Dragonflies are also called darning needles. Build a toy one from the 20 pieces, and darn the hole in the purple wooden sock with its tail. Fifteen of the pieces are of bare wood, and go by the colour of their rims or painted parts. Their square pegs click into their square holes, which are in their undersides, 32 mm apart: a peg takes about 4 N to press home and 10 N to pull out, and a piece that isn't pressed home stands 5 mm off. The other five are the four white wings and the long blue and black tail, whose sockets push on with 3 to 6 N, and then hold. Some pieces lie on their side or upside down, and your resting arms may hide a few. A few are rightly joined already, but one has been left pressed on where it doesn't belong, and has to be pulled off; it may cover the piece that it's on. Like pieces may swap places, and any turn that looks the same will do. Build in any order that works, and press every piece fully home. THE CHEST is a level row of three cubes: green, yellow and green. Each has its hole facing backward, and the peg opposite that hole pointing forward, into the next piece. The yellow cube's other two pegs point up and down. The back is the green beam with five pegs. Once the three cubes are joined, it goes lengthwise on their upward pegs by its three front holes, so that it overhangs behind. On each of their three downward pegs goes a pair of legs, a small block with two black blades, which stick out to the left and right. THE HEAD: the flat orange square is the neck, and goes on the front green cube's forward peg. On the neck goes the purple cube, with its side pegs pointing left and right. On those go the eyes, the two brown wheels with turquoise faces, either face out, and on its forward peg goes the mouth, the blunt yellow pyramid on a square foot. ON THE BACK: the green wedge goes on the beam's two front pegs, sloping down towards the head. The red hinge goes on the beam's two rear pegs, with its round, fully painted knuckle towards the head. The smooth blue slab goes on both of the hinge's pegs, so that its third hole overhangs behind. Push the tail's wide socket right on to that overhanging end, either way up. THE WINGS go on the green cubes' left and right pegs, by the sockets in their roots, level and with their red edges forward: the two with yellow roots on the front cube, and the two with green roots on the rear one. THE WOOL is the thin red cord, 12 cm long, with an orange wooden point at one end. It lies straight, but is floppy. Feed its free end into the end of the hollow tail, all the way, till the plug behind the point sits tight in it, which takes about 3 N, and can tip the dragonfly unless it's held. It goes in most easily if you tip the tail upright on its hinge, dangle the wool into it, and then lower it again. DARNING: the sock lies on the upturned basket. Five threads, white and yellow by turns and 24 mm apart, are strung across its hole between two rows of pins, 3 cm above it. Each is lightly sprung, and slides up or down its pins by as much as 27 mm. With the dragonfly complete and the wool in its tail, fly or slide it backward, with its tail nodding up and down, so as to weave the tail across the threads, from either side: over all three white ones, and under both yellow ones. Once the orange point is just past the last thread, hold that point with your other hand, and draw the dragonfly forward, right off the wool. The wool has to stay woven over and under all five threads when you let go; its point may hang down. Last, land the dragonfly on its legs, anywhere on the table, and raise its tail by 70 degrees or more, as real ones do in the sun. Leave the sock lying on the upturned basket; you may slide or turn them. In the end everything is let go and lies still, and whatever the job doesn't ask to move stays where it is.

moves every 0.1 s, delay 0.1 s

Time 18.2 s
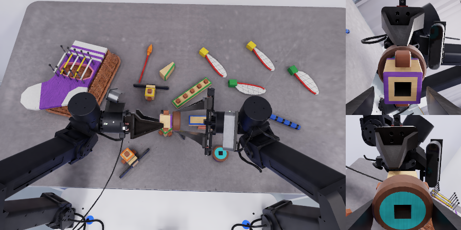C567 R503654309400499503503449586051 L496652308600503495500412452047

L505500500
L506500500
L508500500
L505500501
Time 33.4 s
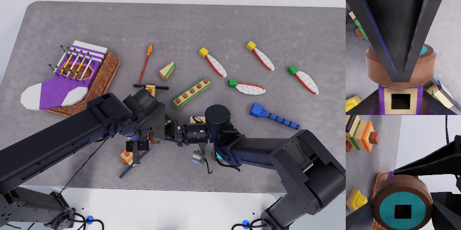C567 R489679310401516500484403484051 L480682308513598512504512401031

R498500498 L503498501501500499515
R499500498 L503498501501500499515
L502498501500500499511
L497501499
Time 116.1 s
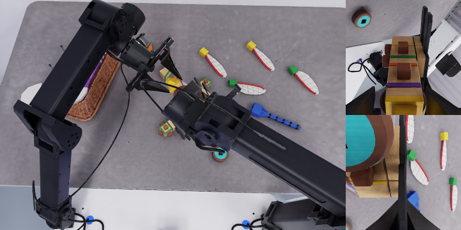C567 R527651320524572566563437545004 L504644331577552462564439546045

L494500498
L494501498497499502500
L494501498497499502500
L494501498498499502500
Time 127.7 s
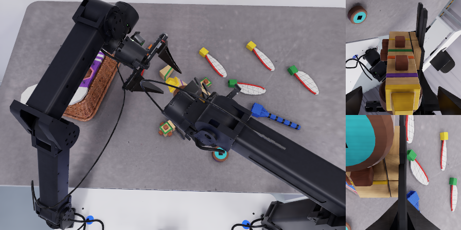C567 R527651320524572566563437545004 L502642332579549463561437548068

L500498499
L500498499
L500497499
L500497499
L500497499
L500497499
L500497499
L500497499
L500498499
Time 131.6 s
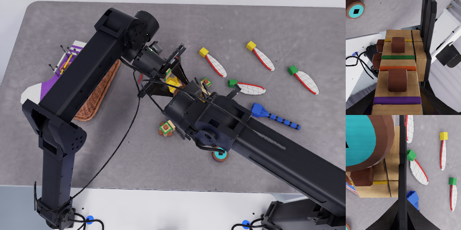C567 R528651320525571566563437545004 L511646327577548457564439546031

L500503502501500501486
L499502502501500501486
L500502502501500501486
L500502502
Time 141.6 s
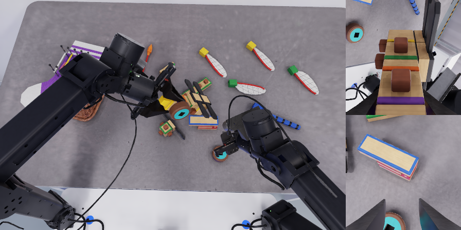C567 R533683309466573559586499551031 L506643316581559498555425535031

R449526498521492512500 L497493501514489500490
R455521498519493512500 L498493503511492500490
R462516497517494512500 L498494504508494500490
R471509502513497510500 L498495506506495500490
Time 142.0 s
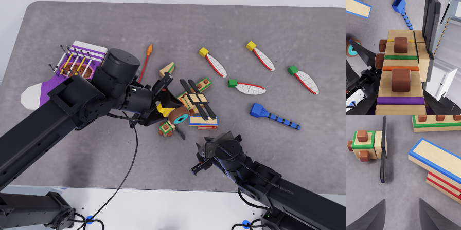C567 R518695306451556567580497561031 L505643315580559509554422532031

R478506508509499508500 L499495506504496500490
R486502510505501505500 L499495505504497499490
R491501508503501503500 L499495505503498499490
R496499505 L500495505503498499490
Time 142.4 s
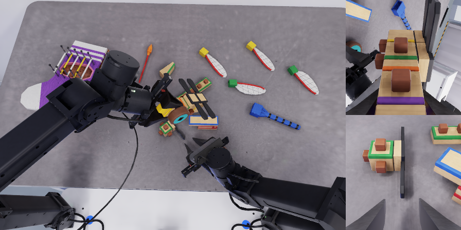C567 R513697309448551569579498561031 L505643315580559510554422532031

R499498503 L500495505503498499490
R500498502 L500495505503498499490
R501499501 L500495505503498499490
L500495505503498499490
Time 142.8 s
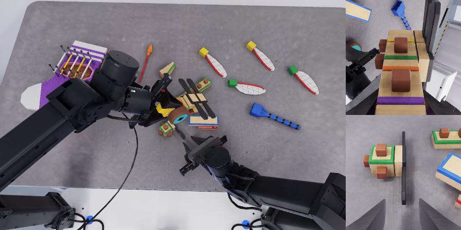C567 R512696309448550570579498561031 L505643315580559510554422532031

L500495505503498499490
L499496504503498500490
L499497503
L499497501
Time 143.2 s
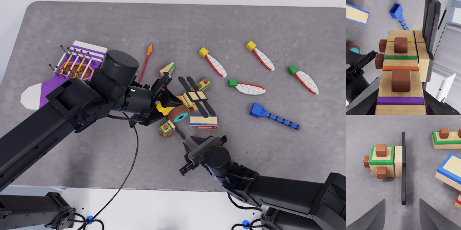C567 R513696310448549570580498561031 L505642316580558512553421531031

L500498501
hold
hold
hold
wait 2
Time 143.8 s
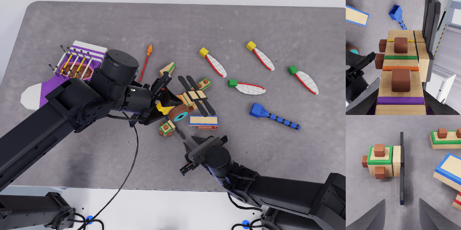C567 R513696310449549570580497560031 L505642316580559513553421531031

hold
R497503503
R495505507
R491508512
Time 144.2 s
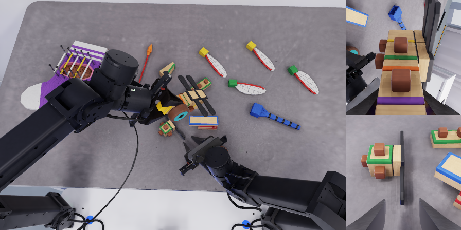C567 R512698311449550570580497560031 L505641316580558513553421530031

R487510516
R485511516
R485510516501499500500
R488508514
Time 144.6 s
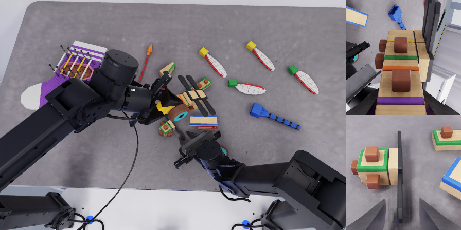C567 R507702317450550571581497559031 L505641316580558513553421530031

R491508511
R494505506
R497502502
R499501500500499500469
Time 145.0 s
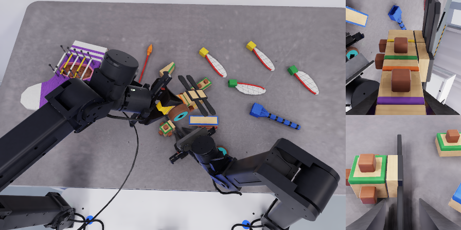C567 R505704320450549571581497559031 L505641316580558513553421530031

R500502499500499499469
R500502499500499499483
R500502499
R500502499
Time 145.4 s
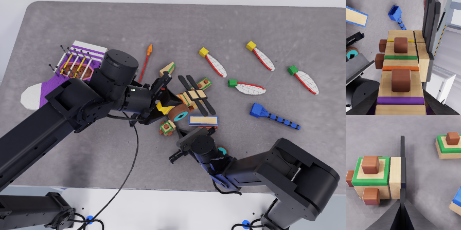C567 R505703320450549571581497559004 L505641316580558513553421530031

R500503499
R500500499
R500498499
R500492499
R499487499
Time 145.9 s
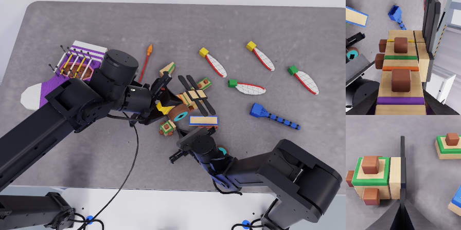C567 R505701320450549571581497559004 L505641316580558513553421530031

R499483499
R500482499
R500490499
R500498499
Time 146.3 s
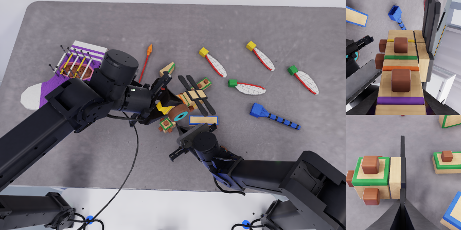C567 R505695320449549571580497559004 L505641316580558513553421530031

R500503499
R500501499
hold
hold
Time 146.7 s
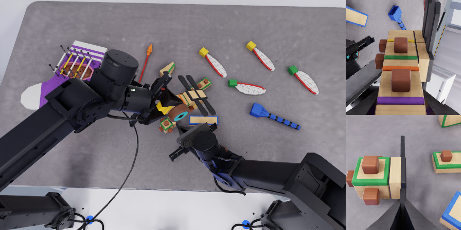C567 R506695320450549571580496560004 L505641316580558513553421530031

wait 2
R506494502502500497496
R512488504505500494496
R524479509510501490496
R533473512513502485496
R541468515516503481496
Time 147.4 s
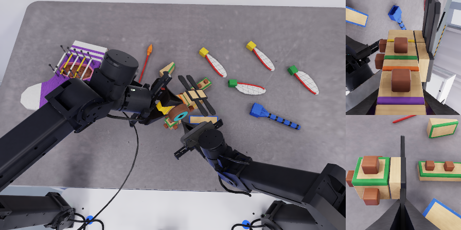C567 R513687322455546577580482557004 L505641316580558513553421530031

R546467516518503478496
R549472516518504476496
R548476515517504474496
R547481515515505473496
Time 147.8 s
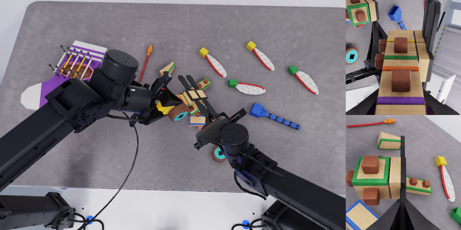C567 R531676328471537588573448545004 L505641316580558513553421530031

R547484514514505473496
R530478506512505476496
R512467498511504479496
R490465489507503487496
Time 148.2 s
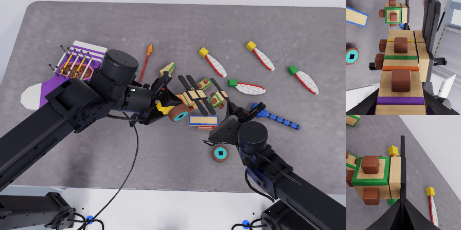C567 R541665330488528595553421530004 L505641316580558513553421530031

R478470484502502494496
R478478485
R484482488
R490489492
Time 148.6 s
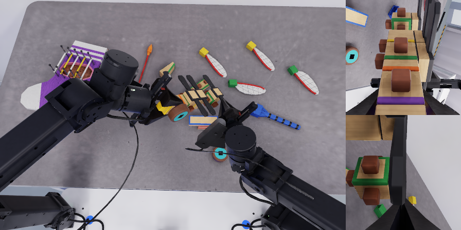C567 R533657324489527596550418529004 L505641316580558513553421530031

R493492495
R497496498
R500497500
R501498500
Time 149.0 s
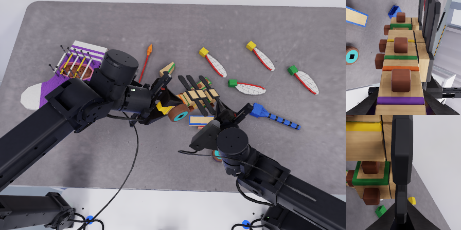C567 R532656324490528596549418529004 L505641316580558513553421530031

R500498500
R500497500
R500498501
R500498501
R500497501
R500497501
R500497501
R500497501
R500497501
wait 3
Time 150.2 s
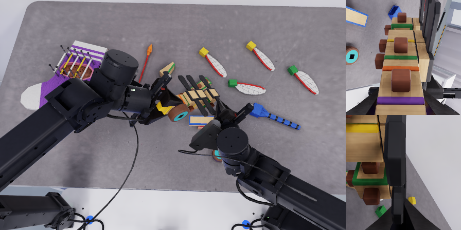C567 R532655324490528596551419529004 L505641316580558513553421530031

hold
R497499499
R494498499500501501496
R495499499
R498500499
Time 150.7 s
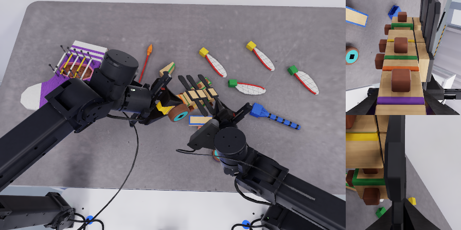C567 R530655324491527596552419528004 L505641316580558513553421530031

hold
hold
hold
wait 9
R499499499
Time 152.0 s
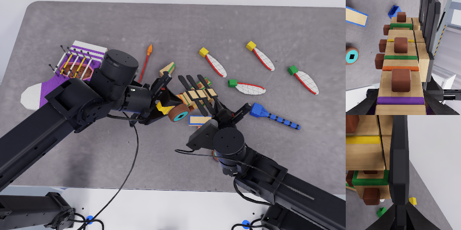C567 R530655323491527596552419528004 L505641316580558513553421530031

R497499499
R497498499
R498498499
R498497498500500501496
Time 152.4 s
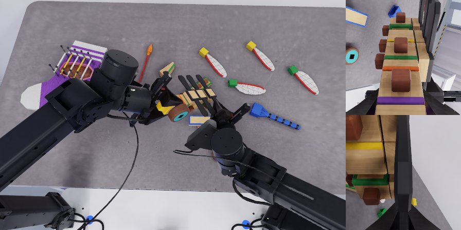C567 R529654323491527596551419528004 L505641316580558513553421530031

R497497498
R498498499
hold
hold
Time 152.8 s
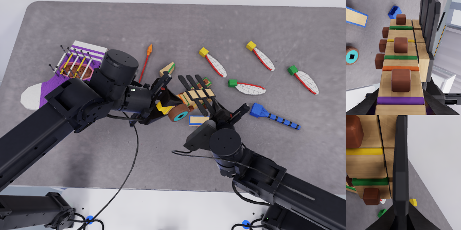C567 R529653322490527596552419528004 L505641316580558513553421530031

hold
R497498500500499502496 L500501500
R495496499
R494495498501498503496 L500502500
R492494498501497504496 L500504501
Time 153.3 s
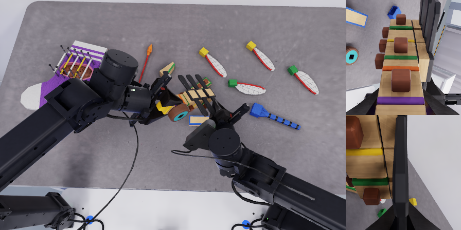C567 R528653322491527596552419528004 L505641316580558513552420530031

R490492499501496505496 L501506501499499501490
R488491498501495506496 L501507502
R485490498502494508496 L500508502
R484488498502493509496 L500509503499499502490
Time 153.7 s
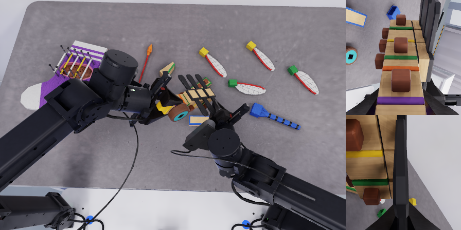C567 R528653322491527596553420528004 L505641316581558513552420530031

R483486498503492509496 L500509503499499503490
R482485498503492510496 L500510503498499503490
R480484498503491511496 L500511503498499503490
R480484498502491511496 L500512502498499503490
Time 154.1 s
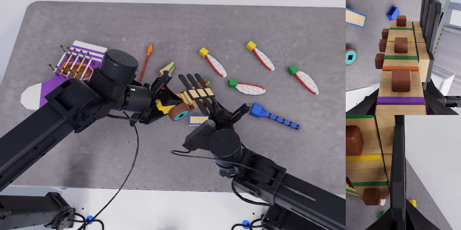C567 R528652322491526596554420527004 L505641317581558514552420530031

R478483497503490512496 L500513502498499503490
R476481497503489513496 L500514502498499503490
R476481497503489513496 L500514502498499503490
R474479496503488514496 L500515503498499504490
R472476496504487515496 L500516503497499504490
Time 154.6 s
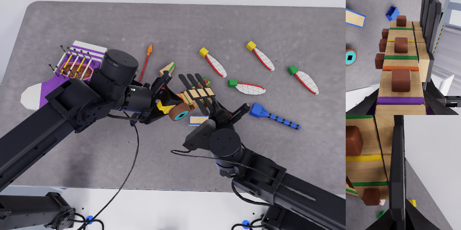C567 R528652322491526596554420527004 L505641317581557514552420530031

R472477496504487515496 L500516503497499504490
R470475495504486516496 L500517503497498505490
R500500500500500500496 L500500500500500500490
hold
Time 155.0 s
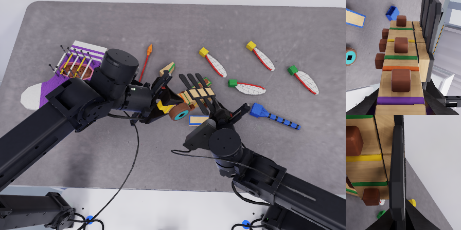C567 R528652322491526596554420527004 L506641317581557513552420530031

R498498500 L500502500
R497498500 L500503501
R497498500 L500503502
R497498500500499502523 L500502501
R497498500500499502523 L500502501
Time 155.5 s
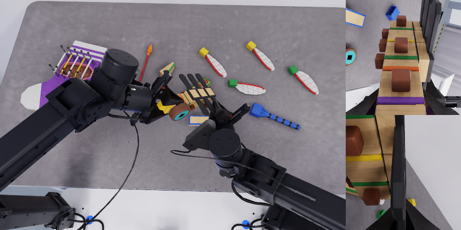C567 R528651322491526596554421527017 L506641317581558514552420530031

R498499500500499501516 L500502501
hold
hold
hold
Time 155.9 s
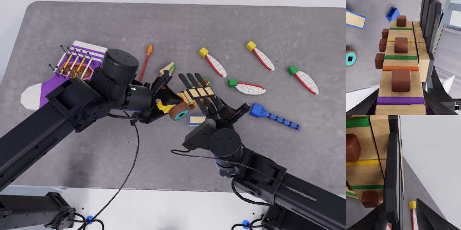C567 R527651322490526596555421527026 L506641317580558514552420530031

hold
R501499491
R502496482
R505495475
R507494471
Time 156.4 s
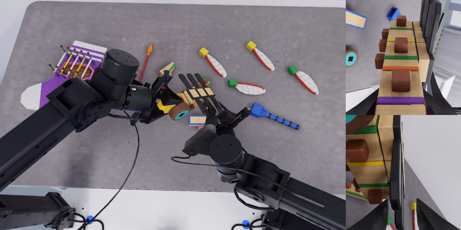C567 R527649315487526596555421528026 L506642317580558514552420530031

R508494474
R508495478
R506498488 L493503500502501503490
R505500496 L486506499503502506490
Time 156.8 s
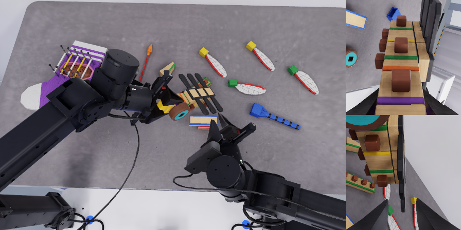C567 R528647308488526596554421528026 L505642317580558514553420529031

R504501500501502499523 L472512498507504512490
R503500500501501499523 L462514499510506516490
R502505509498500501512 L453518498512508520490
R502509517496499503500 L448521497513509523490
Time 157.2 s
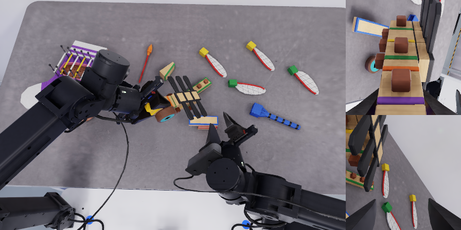C567 R529647309490526596555421528049 L493647317570570516568428518031

R502517530493497506500 L445522497514510525490
R501523539490496507500 L444523497514510525490
R499529549488494509500 L444523496514510525490
R499532555486493511500 L444522497514510525490
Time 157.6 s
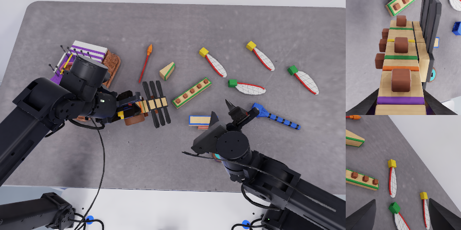C567 R532658326485539591562433539049 L470656316546586524588454496031

R499531558486492513500 L444521498515510525490
R498529558487492514500 L444521498514510525490
R498529558487492514500 L450517498513509522490
R499530558486493514500 L457514499511508520490
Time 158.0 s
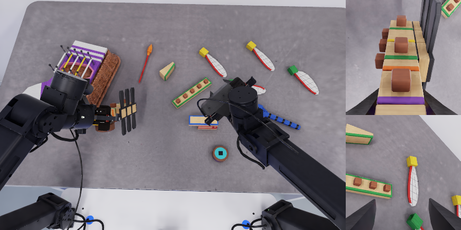C567 R534670350472553580569453555049 L451664315524591535596482480031

R500530557486493514500 L467510501509507515490
R501532557486494513500 L474508501507505512490
R502533556485494513500 L483504501506503508490
R502535555484494513500 L487502501504502506490
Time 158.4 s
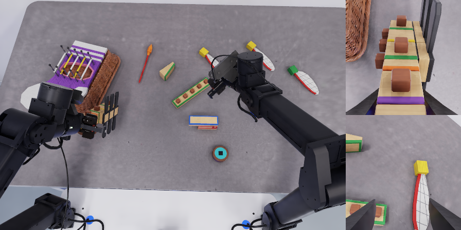C567 R536681374459560569572475565049 L443668315515590541596496473031

R502533546485494511500 L493500501503501503490
R501531538486495510500 L496499500
R500525528489496508500 L498499500
R501521522490496506500 L498499500
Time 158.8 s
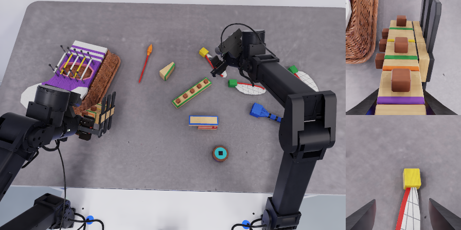C567 R537689389449563559571491570049 L442668316515590542596497472031

R501516513493497504500 L498499500
R501514507494498503500 L498499500
R500510502496498502500 L498498500
R500508499497499501500 L498499500
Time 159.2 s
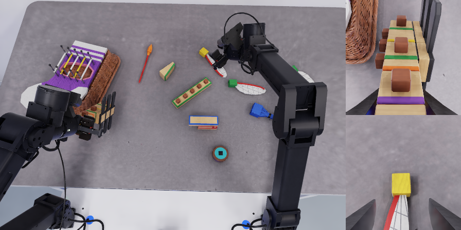C567 R537692394446564555570498571049 L442668316515590542596497472031

R500507497 L498499500
R500507498 L498498500
R500507498 L498499500
R500506498 L498499500
R500506498 L498498500
R500507498 L498499500
R500507498 L498499500
R500507498 L498499500
R500507498 L498499500
R500507498 L498499500
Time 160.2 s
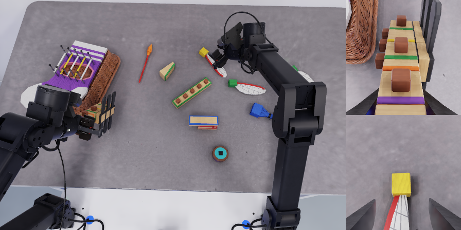C567 R537693394446564554570499571049 L442668316514590542596498472031

R500505498 L498499500
R500503498
R500502499
R500502499
